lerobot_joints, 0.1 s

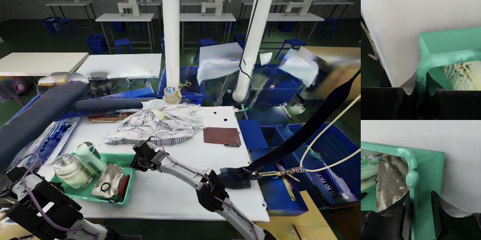R joints 58 151 139 -31 -1 67, 330 285 81, 38 62 -69, -1 -74 -67, 29. L joints 63 96 66 -40 3 -23, 177 598 80, 21 29 -94, 98 -11 18, 5. Camera -76 16 858, 70 3 -71, 3 -100 -1
{"right_j1.pos": 57.7, "right_j2.pos": 151.3, "right_j3.pos": 138.8, "right_j4.pos": -30.8, "right_j5.pos": -0.6, "right_j6.pos": 66.8, "right_grip.pos": 33, "left_j1.pos": 63.2, "left_j2.pos": 96.1, "left_j3.pos": 66.3, "left_j4.pos": -39.6, "left_j5.pos": 3.1, "left_j6.pos": -22.6, "left_grip.pos": 5}

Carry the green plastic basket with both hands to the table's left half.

{"right_j1.pos": 57.7, "right_j2.pos": 150.1, "right_j3.pos": 138.0, "right_j4.pos": -25.3, "right_j5.pos": -2.0, "right_j6.pos": 68.8, "right_grip.pos": 0, "left_j1.pos": 62.7, "left_j2.pos": 96.0, "left_j3.pos": 66.7, "left_j4.pos": -35.6, "left_j5.pos": 7.4, "left_j6.pos": -24.9, "left_grip.pos": 0}
